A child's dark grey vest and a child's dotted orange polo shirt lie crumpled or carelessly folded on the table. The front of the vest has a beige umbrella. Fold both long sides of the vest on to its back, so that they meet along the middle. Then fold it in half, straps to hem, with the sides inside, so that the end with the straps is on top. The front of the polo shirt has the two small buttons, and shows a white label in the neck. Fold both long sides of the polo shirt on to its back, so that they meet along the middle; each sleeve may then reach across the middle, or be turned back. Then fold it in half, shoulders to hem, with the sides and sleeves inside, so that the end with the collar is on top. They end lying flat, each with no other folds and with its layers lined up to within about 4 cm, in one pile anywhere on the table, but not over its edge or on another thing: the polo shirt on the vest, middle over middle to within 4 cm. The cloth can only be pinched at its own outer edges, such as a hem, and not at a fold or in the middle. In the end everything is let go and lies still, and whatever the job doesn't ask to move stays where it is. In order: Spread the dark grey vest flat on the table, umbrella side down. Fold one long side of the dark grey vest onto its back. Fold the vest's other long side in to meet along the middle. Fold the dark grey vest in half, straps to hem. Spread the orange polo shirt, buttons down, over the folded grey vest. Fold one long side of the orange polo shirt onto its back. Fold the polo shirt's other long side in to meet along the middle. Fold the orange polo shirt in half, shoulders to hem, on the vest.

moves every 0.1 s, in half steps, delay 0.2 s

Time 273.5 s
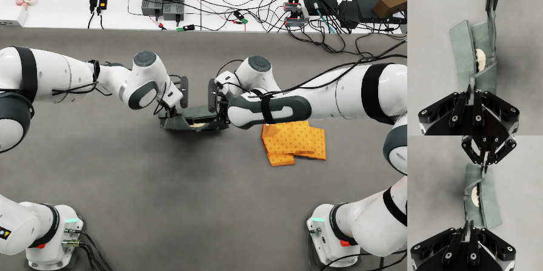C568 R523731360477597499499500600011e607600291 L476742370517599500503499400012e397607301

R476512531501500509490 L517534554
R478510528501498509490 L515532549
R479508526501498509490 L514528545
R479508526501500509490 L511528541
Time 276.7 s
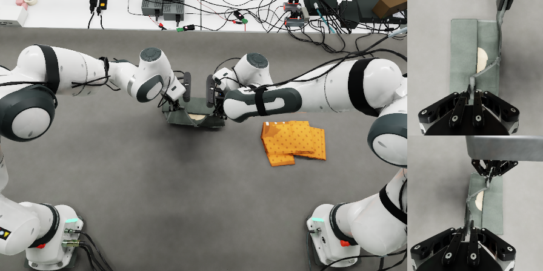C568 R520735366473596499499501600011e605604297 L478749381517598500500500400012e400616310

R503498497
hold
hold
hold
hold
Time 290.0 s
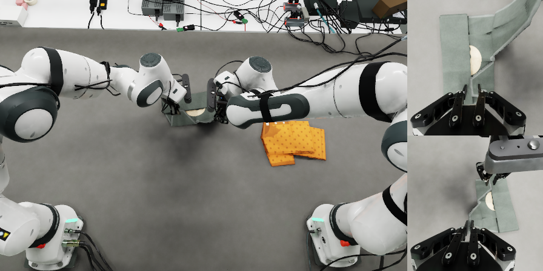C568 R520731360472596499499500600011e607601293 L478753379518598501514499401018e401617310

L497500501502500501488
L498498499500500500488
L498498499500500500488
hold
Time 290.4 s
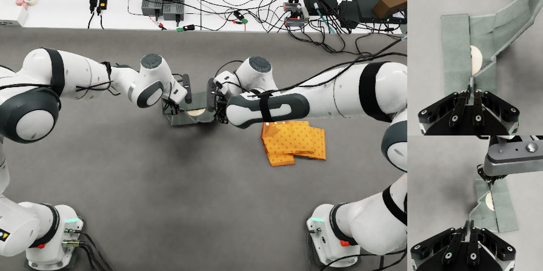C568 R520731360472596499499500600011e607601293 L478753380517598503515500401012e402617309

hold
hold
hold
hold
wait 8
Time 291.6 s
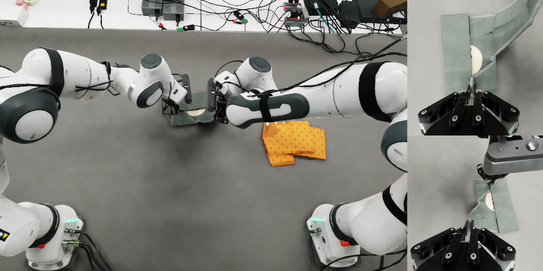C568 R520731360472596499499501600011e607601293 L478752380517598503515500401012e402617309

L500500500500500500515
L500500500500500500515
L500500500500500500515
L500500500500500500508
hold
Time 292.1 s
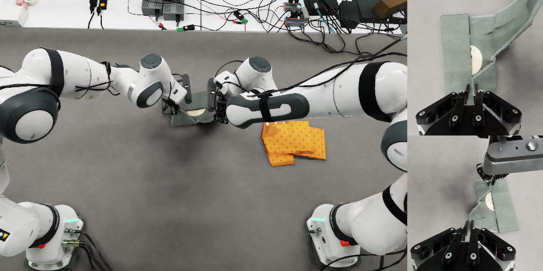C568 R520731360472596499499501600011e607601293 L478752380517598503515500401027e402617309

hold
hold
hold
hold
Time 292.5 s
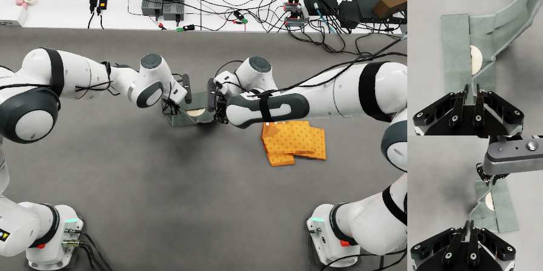C568 R520731360472596499499501600011e607601293 L478752379517598503515500401027e402616309

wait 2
L502498496
L501496492
L500494494
L502496494
L502496494500500500473
L504498495500500500473
L503498497500500500474
L503500497500500500489
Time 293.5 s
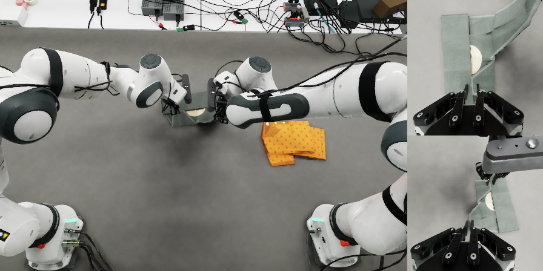C568 R520731360472596499499501600011e607601293 L477752379517598503515500401012e402616309

L503500497500500500489
L503500497500500500489
L503500497
L503500497
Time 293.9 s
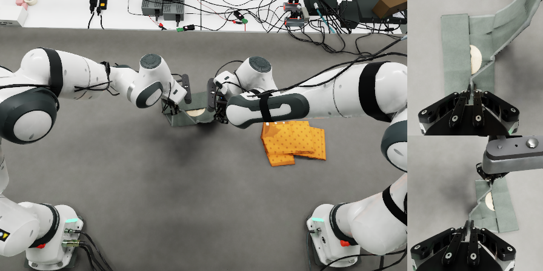C568 R520731360472596499499501600011e607601293 L477752379517598503515500401012e402616309

hold
hold
hold
hold
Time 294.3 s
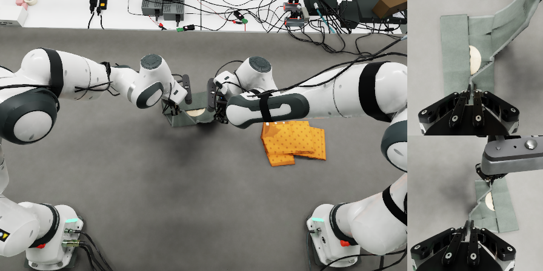C568 R520731360472596499499501600011e607601293 L478752379517598503515500401012e402616308

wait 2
R501498498 L499488497
R501494498 L499474491500502500490
R500488494 L499448480
R502480490 L498426469500506500490
R503480488 L496428468
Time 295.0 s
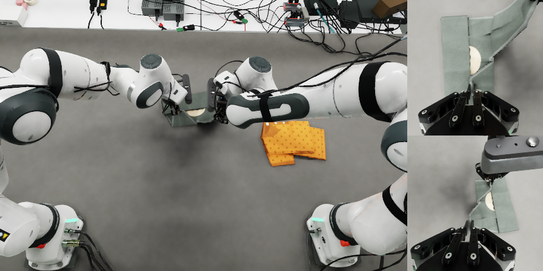C568 R520731360472596499499500600011e607601293 L478750378518598503515501401012e401614307

R502474484 L491420459495506502490
R504468480 L487416458495504502490
R506466479 L488424461493504501490
R509458473 L491420458494504500490
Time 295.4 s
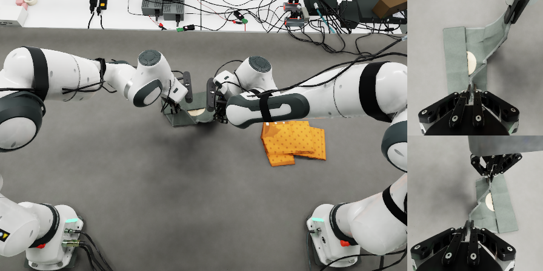C568 R519730360472596500499500600011e608600292 L479739374517598504512502401012e399608301

R511452468 L494418452494504500490
R512452466 L495424453492504499490
R514428450496502498490 L495408438492504499490
R516406435494502498490 L496394425490506498490
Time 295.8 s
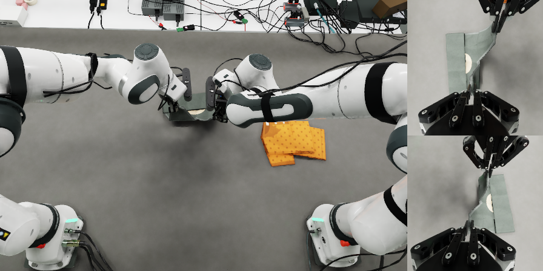C568 R518726358472596500498500600011e609598290 L478727369516599504510502401011e395601294

R517382421494504498490 L497380412490506498490
R520366413494504498490 L496370403490508498490
R522362408494504498490 L495366401490510498490
R524364408494504498490 L493366400491510496490
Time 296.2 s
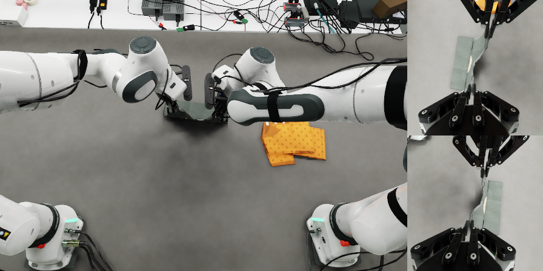C568 R517713352472596496497503600011e613595282 L479712359516599501510499401011e391595283

R524368410494504498490 L495368401489510495490
R523372412494506498490 L497370402489510495490
R522374414494506500490 L501370403489510495490
R519374417494506500490 L505370403489510495490
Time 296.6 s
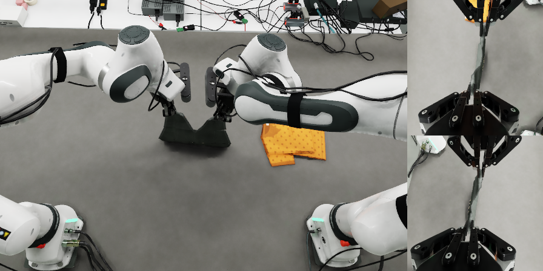C568 R518693340473596493497506600011e620590269 L478693345516599497508496400011e385590268

R515374415494504500490 L510370402490510494490
R511372414492504499490 L512368401490510494490
R509374409492504499490 L517366401488510493490
R507374408492506499490 L517366401487508495490
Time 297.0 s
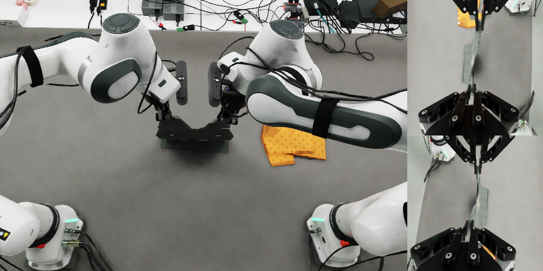C568 R519675329473596491497509600011e626588258 L477676331515599494506493400012e379588255

R508376406492506499490 L519364400487506495490
R510376407492506499490 L521364401487504495490
R510376407493504501490 L522364399487504495490
R509376409493504501490 L520364398485506494490
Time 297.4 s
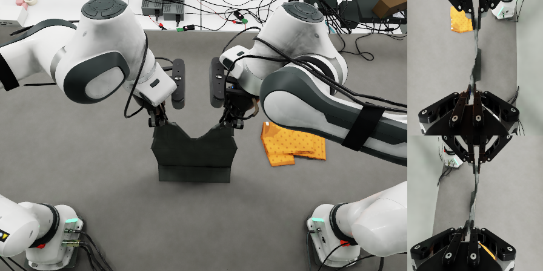C568 R519657316473595487497513599011e631589250 L477658318515598491504490401012e375588246

R511388405491506501490 L520372394485506494490
R511398399487506499490 L517382390485506494490
R514430398486506498490 L515414389485506494490
R515458398484506498490 L513440389483506493490
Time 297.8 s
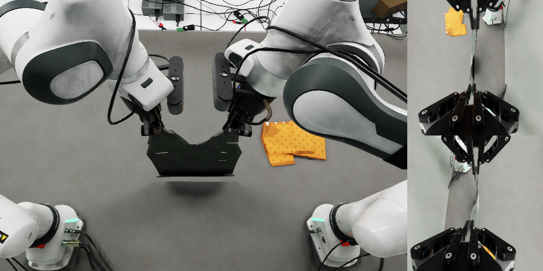C568 R519640303472595483497517599011e634589245 L477642303515598487504486401011e372589240

R517480401484506498490 L509462393483506493490
R518492408484506498490 L507476399485504494490
R521500418486506498490 L504484411487504495490
R522504429487506499490 L502488421487504495490
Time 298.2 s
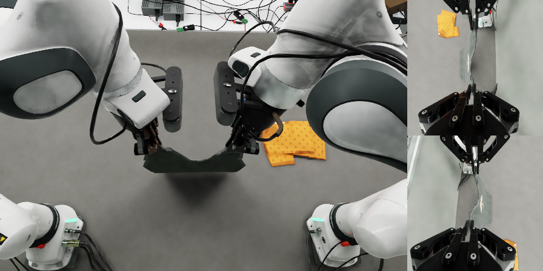C568 R519634288473593475496525597011e637590241 L478636289516597482503482402011e369590236

R524508441490508498490 L502488432489504495490
R523508449492508499490 L502488442489504495490
R521508459494508500490 L503486451490504494490
R521506465494508500490 L505486457491504494490
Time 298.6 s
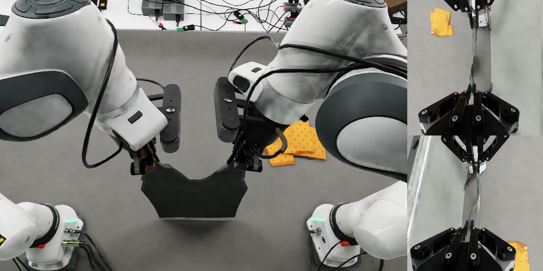C568 R520633280473592470496530595011e639590239 L477636280516597480503479402011e366591232

R519506469494508498490 L505486461491504494490
R521506470494508498490 L505484461491504494490
R518506471494506498490 L505484461491504494490
R519506469496506500490 L506484459491504494490
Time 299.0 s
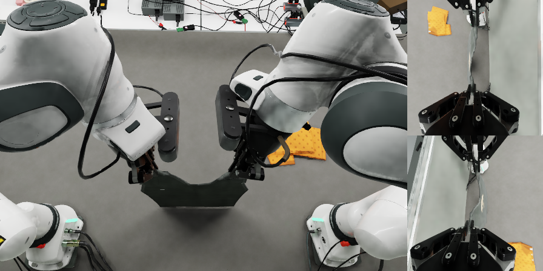C568 R520634276474591468496532595011e640591238 L477636277516596479503478402011e365591231

R518506473496508498490 L506484464491504494490
R519506480498508499490 L506484470491504494490
R517504485498508499490 L506482474491504494490
R518504488498508499490 L506482479491504494490
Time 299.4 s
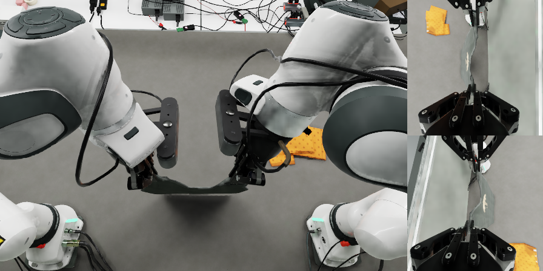C568 R521634273474590466496534594011e641591238 L477637274516596478504477403011e364592230

R517504490498508499490 L506482479491506494490
R517504490498508499490 L508482481493506495490
R516504492 L506484485495504496490
R513502495 L503484493497504497490
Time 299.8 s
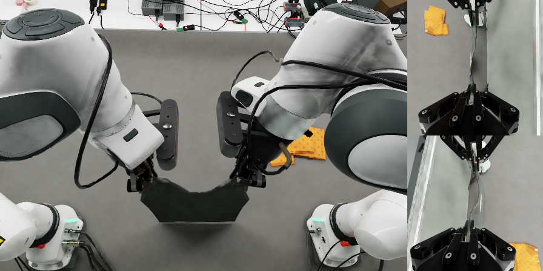C568 R521634272474590466497534594011e642591237 L477636272517596476503475403011e364592230

R507500499 L503488497
L501490503
R498498506 L500496504
R495500507 L500498504
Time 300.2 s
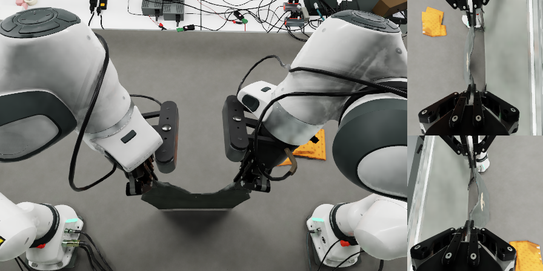C568 R523635271473591467499534594011e643592235 L477635271518595475502474403011e364592229

R494500504 L500500504
R493500501 L500500504
R493500501
R493500501
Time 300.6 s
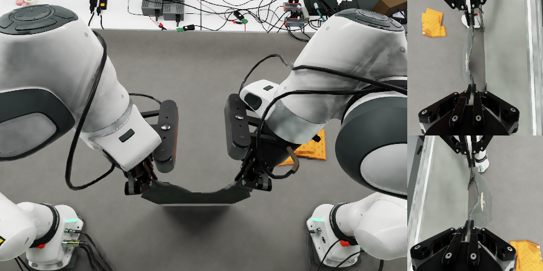C568 R524634272473590467500534594011e644592234 L477634271518595475501474403011e364592229

R493500501
R493500501
R493500501
R493500501
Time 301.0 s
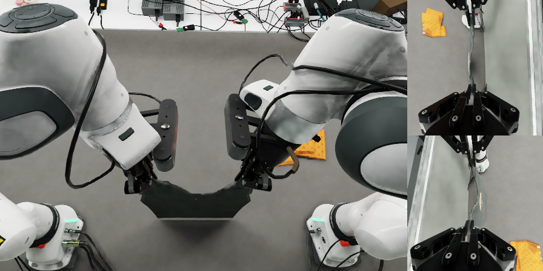C568 R524634272473590467500534594011e644592234 L477634271518595475501474403011e364592229

R493500501
R494498500
R496498500
R497496501
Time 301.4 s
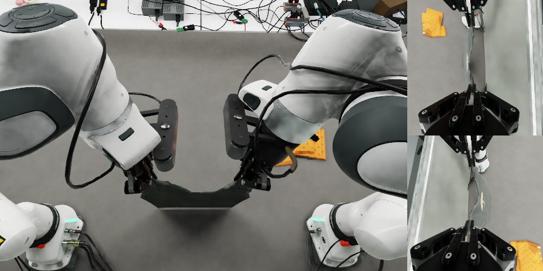C568 R523635272473590467500535594011e643592235 L477634271518595475501474403011e364592229

R499496502
hold
hold
hold
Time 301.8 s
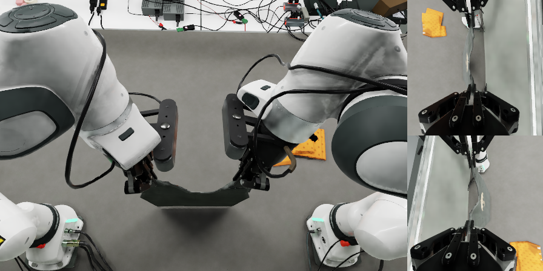C568 R523634272472590467499535594011e643592235 L477634271518595475501474403011e364592229

hold
hold
hold
hold
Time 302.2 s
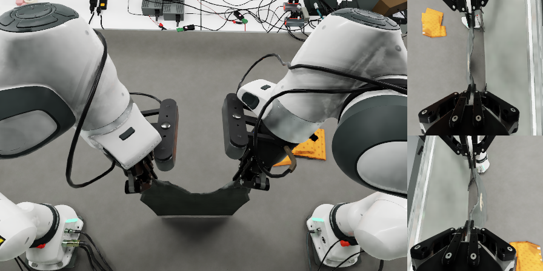C568 R523634272472590467499535594011e643592235 L477634271518595475501474403011e364592230

hold
hold
hold
hold
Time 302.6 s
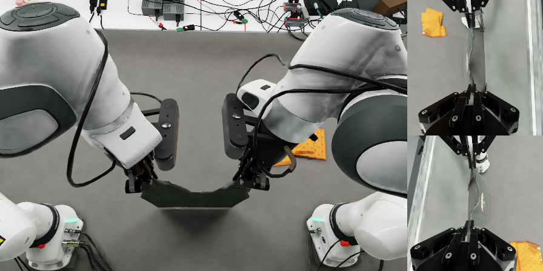C568 R523634272472590467499535594011e643592235 L477634272518595475501474403011e364592230

hold
hold
hold
hold
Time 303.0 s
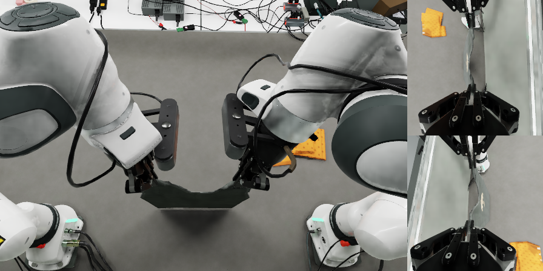C568 R523634272472590467499535594011e643592235 L477634271518595475501474403011e364592230

hold
hold
hold
hold
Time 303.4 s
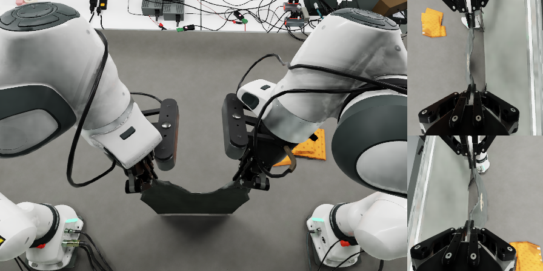C568 R523634272472590467499535594011e643592235 L477634271518595475501474403011e364592230

hold
hold
hold
hold
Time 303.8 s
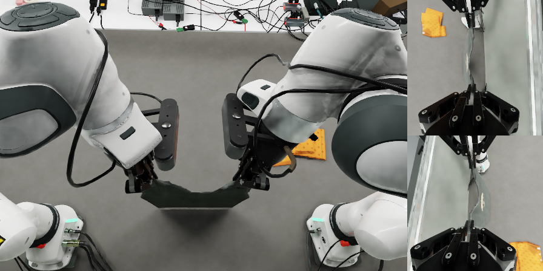C568 R523634272473590467499535594011e643592235 L477634271518595475501474403011e364592230

hold
hold
hold
hold
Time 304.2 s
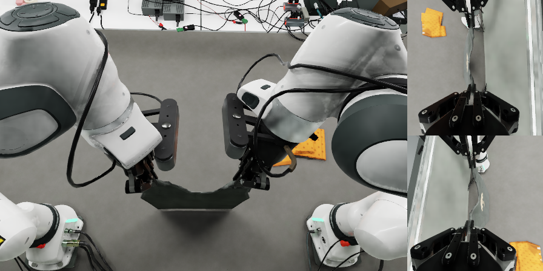C568 R523634272473590466499535594011e643592235 L477634271518595475501474403011e364592230

hold
hold
hold
hold
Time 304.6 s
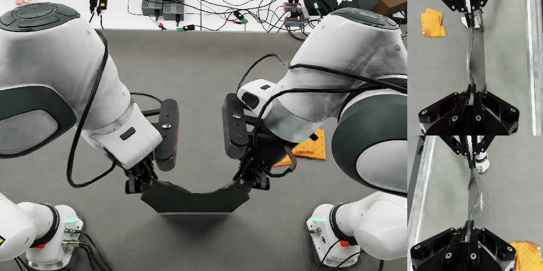C568 R523634272473590466499535594011e643592235 L477634271518595474501474403011e364592230

hold
hold
hold
hold
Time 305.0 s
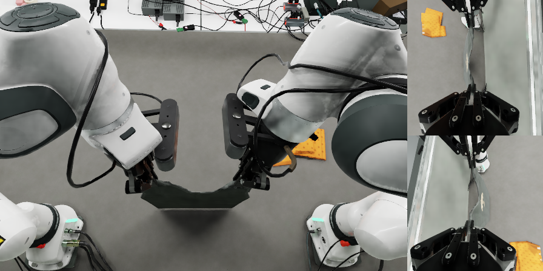C568 R523634272473590466499535594011e643592235 L477634271518595474501474403011e364592230

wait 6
R500506511 L500508511
R500514522 L499516523
R499522549502500501490 L500524552502500501490
R496530574504500500490 L500532580504500500490
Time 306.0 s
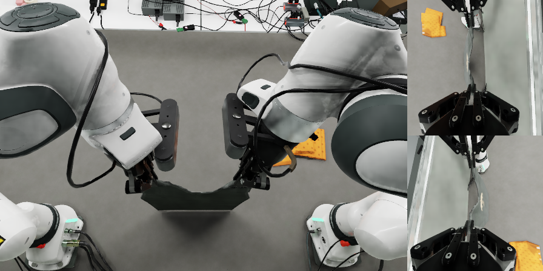C568 R523635273473590467499534594011e642592235 L477634271517595474501474403011e365591230

R493530575 L501532589505502498490
R489526584504500502490 L502530600507504499490
R486520592506500502490 L502526607511504500490
R486514594507500503490 L502520607513504499490
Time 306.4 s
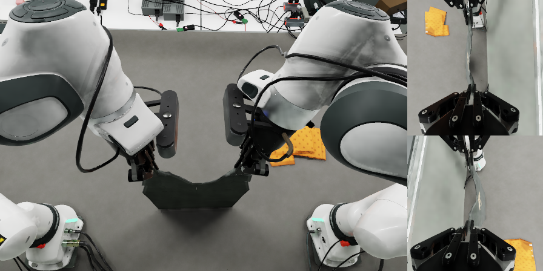C568 R524639282474592470499531595011e640591237 L477638280518595475503475403011e366591232

R484512597507500505490 L503518609512504498490
R483514599505500504490 L504516612512504498490
R483516595505500504490 L504516607509504499490
R483524595 L506522608507506499490
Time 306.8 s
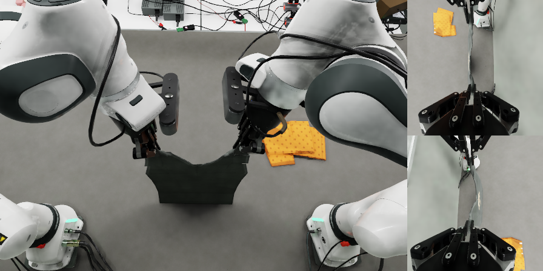C568 R524641296474593473499527596011e637590242 L476641294518596480503479402011e369590236

R481530594 L506530608504506500490
R484532582 L505530599504506500490
R484544578 L505544593504506500490
R482556575 L507554589504506500490
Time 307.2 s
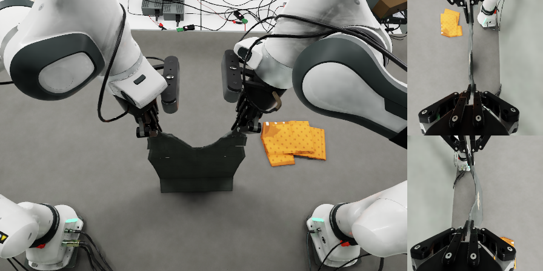C568 R524645309474593475499526597011e633589248 L476645306518597482503481402011e372588242

R484556565 L504556580504506500490
R486564566 L502564579504504500490
R487568568 L500570580504504500490
R488574571504502502490 L497574583506504500490
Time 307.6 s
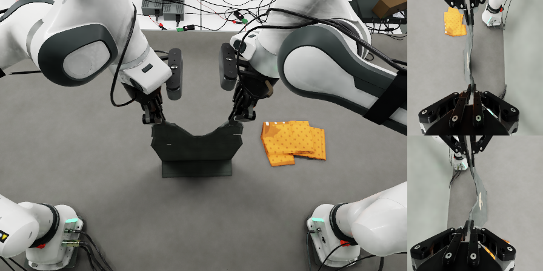C568 R524652318474593474498526596011e629588255 L477652316518597482503481402011e376588249

R490578573 L495576587506506500490
R491580574 L494576588506506500490
R491580574504502502490 L494576588507506499490
R493564560 L496562574507506499490
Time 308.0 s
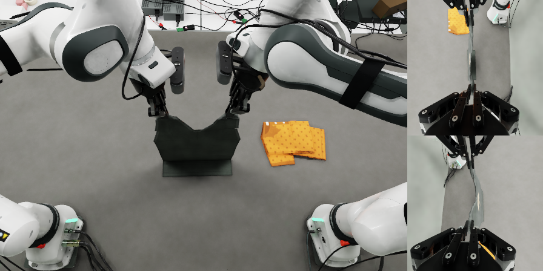C568 R523662329474593475499525597011e626588261 L477662327517597483503482402011e379588255

R493562560 L496562574506506500490
R492562562504500502490 L495562576506504500490
R491566570 L495566582508504501490
R490556561 L497556572506506500490
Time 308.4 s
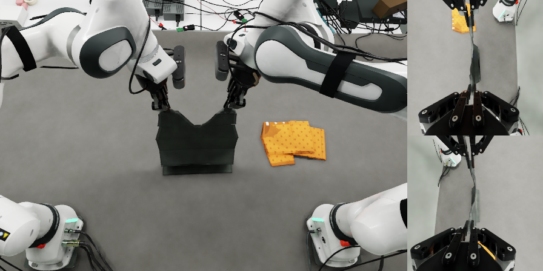C568 R523671338474594476499524597011e622589268 L477671336518597484503483402011e381588262

R489560565504502502490 L496558574506506500490
R487562570 L498560579507506499490
R486566576506502502490 L499564588509506499490
R487556564 L499552577507506499490
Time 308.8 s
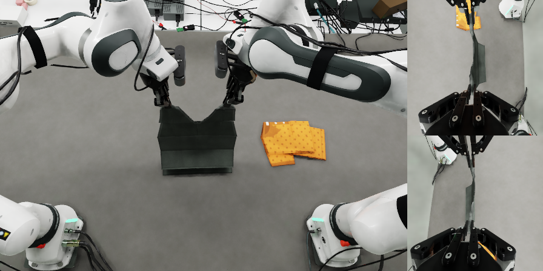C568 R524679347474594478499523597011e620591274 L477679345518597485504485401011e384590268

R486560566 L501556578506506500490
R487562570504500502490 L501558582506506500490
R486568576 L502562590506506500490
R486558566 L503554577506506500490
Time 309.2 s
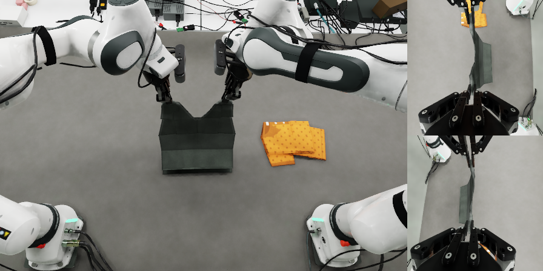C568 R524686354473594479499522598011e617593280 L476686353518598487504486401011e386591274

R485562568504502502490 L502558579504506500490
R484564571 L503560583506508500490
R486568576506502500490 L502564590507508499490
R487558564 L501554578507506499490
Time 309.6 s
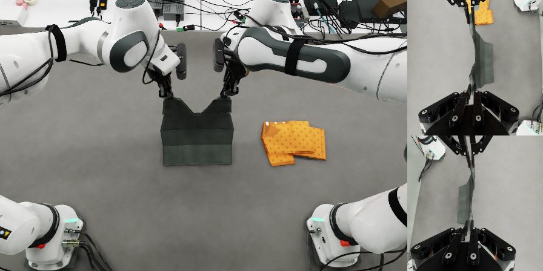C568 R523695365473594480499521598011e613597288 L476695363517598488504487401011e389595283

R486564566 L502560579504506500490
R484568565 L502564579504506500490
R484574571 L503570583504506500490
R485564559 L504558571503506499490
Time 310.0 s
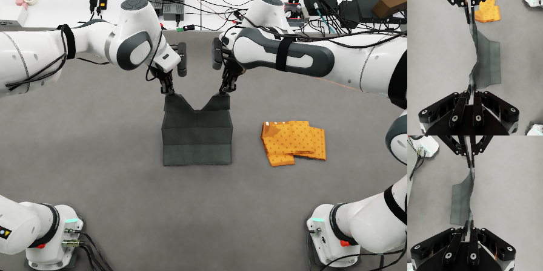C568 R523703374473594481499519598011e611601296 L476704372517598489504488401011e392599291

R485570559499500502490 L504564571500506500490
R482574560 L506568571500508500490
R483582564497500501490 L506576576500508500490
R483566552 L505562562500508500490
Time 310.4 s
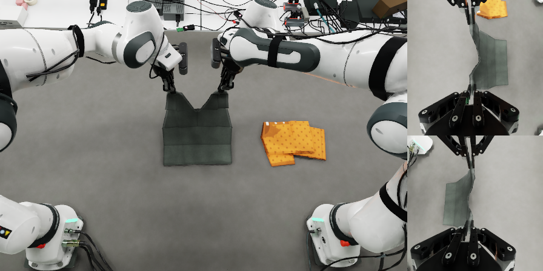C568 R523712381473594480498520598011e608607303 L476712379518598488504487401011e394604299

R483570553496502500490 L505566567503506499490
R483572553494502500490 L504568571506506500490
R484572556490500498490 L501570576509506499490
R487576557487500499490 L502576581511506500490
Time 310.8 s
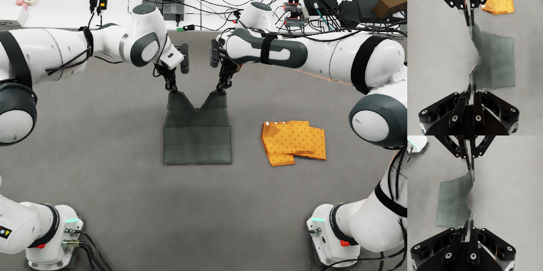C568 R522721389472594479499522598011e605615311 L477722387517598486504486401011e397611306

R486576561486500498490 L505580584513506499490
R486568555487500499490 L505574578513508499490
R483562552487500499490 L504574580517508500490
R482556549489498500490 L505574582519508501490
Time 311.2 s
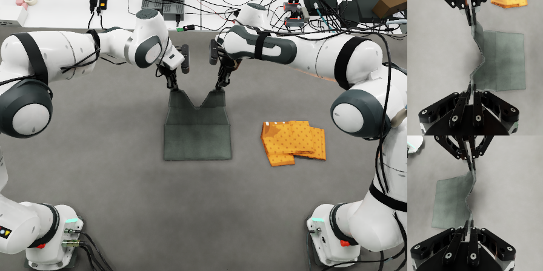C568 R522730396472592473499528596011e603626319 L477732396518598490504489401011e399619313

R482544540492498499490 L504560569517506500490
R482540538494498500490 L507562563514506502490
R483538532 L505562556513508501490
R483534526 L505556552512508503490
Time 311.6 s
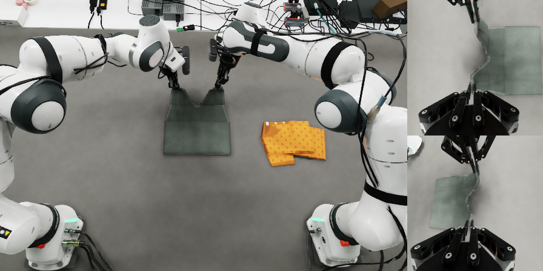C568 R522736403472591468499533594011e601638326 L477741404518598496504495400011e401626317

R485532522 L503554546510508502490
R484528517 L503548540508506501490
R486524514 L503542536506506500490
R485522509 L502536531506508500490
